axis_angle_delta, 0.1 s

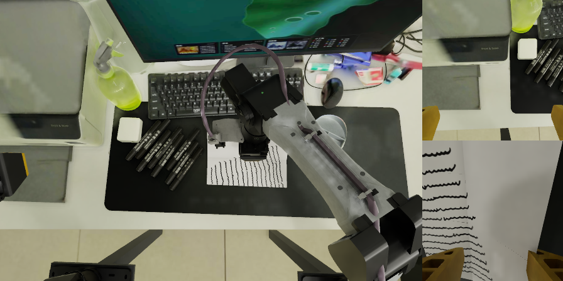R 353 -77 60, -11 -2 -99, 99 3 -11, 49. L 271 351 315, 47 1 -88, 0 -100 -1, 94. Camera 240 7 672, 19 2 -98, 3 -100 -2

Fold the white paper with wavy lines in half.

right position: 0.9 -2.5 5.5; rotation: -0.11 -0.99 -0.05 11.2; gripper: 6.2
left position: 0.0 0.0 0.0
